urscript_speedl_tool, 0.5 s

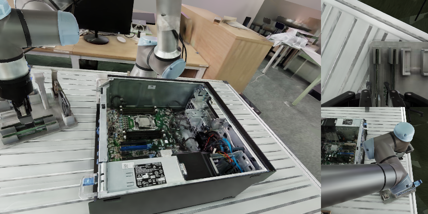R -302 438 348, 0 100 0, -61 0 79, 22. Camera 506, 15 63 76, 97 -23 0

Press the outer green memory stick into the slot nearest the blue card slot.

speedl(in_tool([0.001, 0.000, 0.020, 0.00, 0.00, 0.00]), a=5)
rq_move(188)
